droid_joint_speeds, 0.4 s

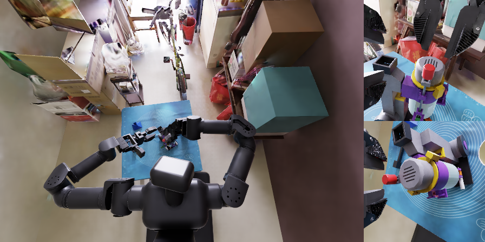R joints -88 -31 89 -117 133 -51 -41, 335 76 309, -16 47 -87, -93 -36 -2, 32. L joints -8 87 -36 -127 -17 -10 -12, 386 159 292, 47 -70 -55, -46 33 -82, 44. Camera 74 -34 1341, 35 0 -94, -2 -100 -1

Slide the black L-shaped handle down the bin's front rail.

[0.00, 0.00, 0.00, 0.00, 0.00, 0.00, 0.00, 0.59, 0.25, 0.38, -0.32, -0.16, 0.45, 0.33, 0.77, 0.51]
